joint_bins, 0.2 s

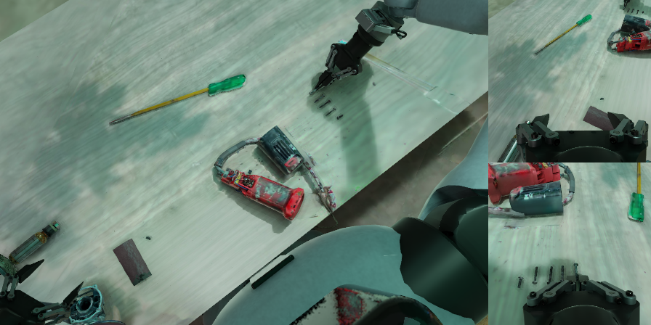R joints -151 -22 70 70 50 34 -58, 367 -378 15, 0 67 -74, 100 -1 0, 4. L joints 119 -23 -79 -114 -32 19 61, 329 311 169, 29 -60 -74, -90 -43 0, 89. Camera 143 17 1011, 18 -13 -98, -60 -80 0

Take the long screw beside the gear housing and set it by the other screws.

127 128 129 128 128 129 127 55 128 128 128 128 128 128 128 254
